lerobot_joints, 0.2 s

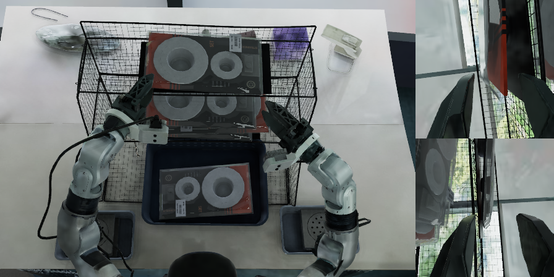R joints -59 -52 -4 7 -11 -21 47, 390 -124 371, 74 67 5, -2 -5 100, 39. L joints -89 56 -28 19 17 -6 -48, 442 113 384, 86 -49 -13, -7 14 -99, 40. Camera -1 4 1147, 39 -1 -92, -1 -100 1
{"right_j1.pos": -59.2, "right_j2.pos": -52.2, "right_j3.pos": -4.0, "right_j4.pos": 6.7, "right_j5.pos": -10.6, "right_j6.pos": -20.6, "right_j7.pos": 46.8, "right_grip.pos": 47, "left_j1.pos": -89.4, "left_j2.pos": 56.0, "left_j3.pos": -28.1, "left_j4.pos": 18.8, "left_j5.pos": 17.4, "left_j6.pos": -5.7, "left_j7.pos": -47.7, "left_grip.pos": 48}

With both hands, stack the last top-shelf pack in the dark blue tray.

{"right_j1.pos": -59.2, "right_j2.pos": -52.2, "right_j3.pos": -4.0, "right_j4.pos": 6.7, "right_j5.pos": -10.6, "right_j6.pos": -20.6, "right_j7.pos": 46.8, "right_grip.pos": 48, "left_j1.pos": -89.7, "left_j2.pos": 54.6, "left_j3.pos": -28.7, "left_j4.pos": 20.7, "left_j5.pos": 18.7, "left_j6.pos": -6.6, "left_j7.pos": -45.2, "left_grip.pos": 34}
